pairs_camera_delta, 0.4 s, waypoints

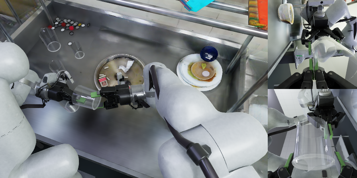R -178 51 837, -99 13 -8, 0 55 83, 88. L -234 53 883, 94 24 -22, -5 -56 -82, 4. Camera 974, 0 -54 -84

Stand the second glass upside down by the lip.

R: position x=+1 y=-1 z=-1 rotation rx=+0.0 ry=-0.2 rz=+0.1 grip=-47 | L: position x=+0 y=+0 z=+1 rotation rx=+0.0 ry=-0.2 rz=+0.0 grip=-4
